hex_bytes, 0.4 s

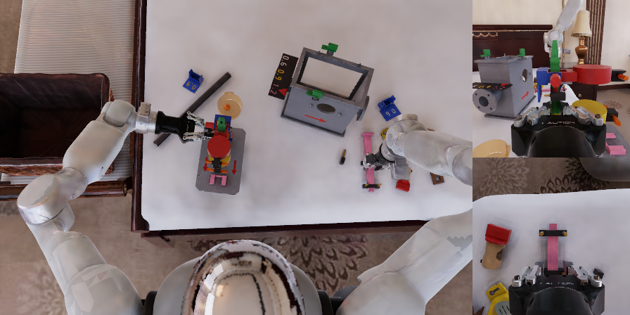R 452 1275 374, 0 100 2, -100 0 2, 35. L -30 1131 440, 98 17 -11, -11 1 -99, 16. Camera 1278, 1 95 31, 100 -1 0

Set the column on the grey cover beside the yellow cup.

80480184A8007FC820FFF800800800800800800FFF
